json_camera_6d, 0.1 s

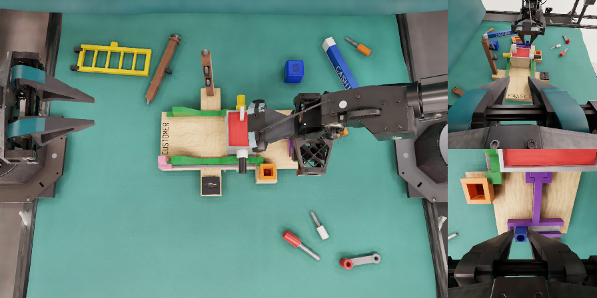R 159 -9 634, 1 21 98, 1 -98 21, 18. L -204 -57 448, 94 0 35, 8 97 -22, 28. Camera 673, 0 -22 -98
{"right": {"position": [0.159, -0.009, 0.634], "rotation": [-1.000, -0.004, 0.010, 0.006, -0.977, 0.213], "gripper": 0.018}, "left": {"position": [-0.204, -0.057, 0.448], "rotation": [0.346, -0.234, -0.909, 0.079, 0.972, -0.221], "gripper": 0.028}}

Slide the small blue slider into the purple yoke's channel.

{"right": {"position": [0.160, -0.002, 0.634], "rotation": [-1.000, 0.006, 0.006, -0.004, -0.976, 0.216], "gripper": 0.000}, "left": {"position": [-0.204, -0.057, 0.448], "rotation": [0.347, -0.234, -0.908, 0.079, 0.972, -0.221], "gripper": 0.029}}
